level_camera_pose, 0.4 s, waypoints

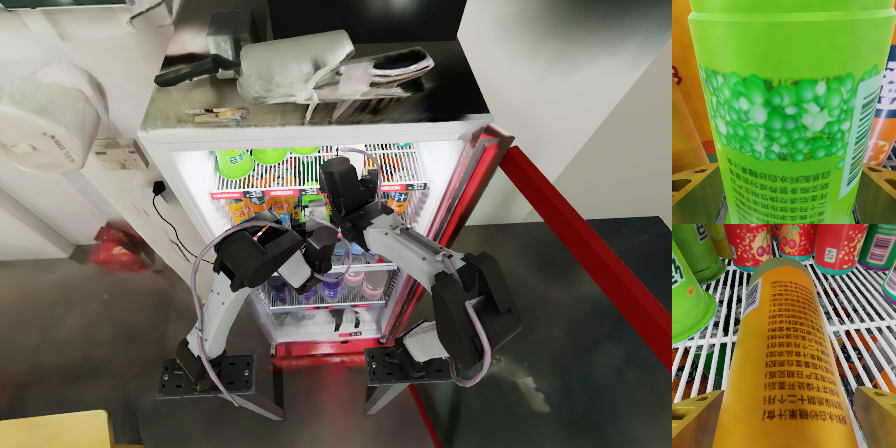R 30 630 548, 5 38 92, 100 -1 -5, 76. L -62 806 554, -13 13 98, 99 -1 13, 72. Camera 852, 0 84 54, 100 0 0
R507657387505538592600499495076 L484701389487513598599499513072

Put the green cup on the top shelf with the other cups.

R507655388504536593600499496075 L484702389487513598599499513072
